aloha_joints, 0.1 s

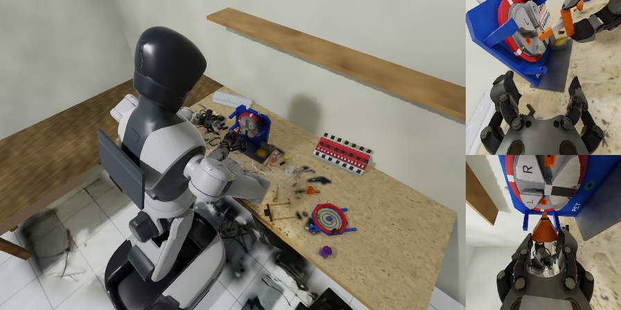R joints -37 -70 -9 -92 44 -10 -63, 453 67 170, 93 36 -9, -4 -14 -99, 48. L joints 60 -47 -47 -67 91 -27 43, 482 184 138, 49 -86 -17, -82 -38 -44, 99. Camera -269 -590 1164, 47 43 -77, 67 -74 0
[1.048, -0.826, -0.826, -1.162, 1.582, -0.472, 0.748, 0.82, -0.647, -1.229, -0.164, -1.599, 0.767, -0.181, -1.092, 0.39]

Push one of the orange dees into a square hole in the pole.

[1.047, -0.826, -0.826, -1.161, 1.583, -0.472, 0.748, 0.83, -0.702, -1.359, -0.132, -1.453, 0.734, -0.238, -1.189, 0.03]
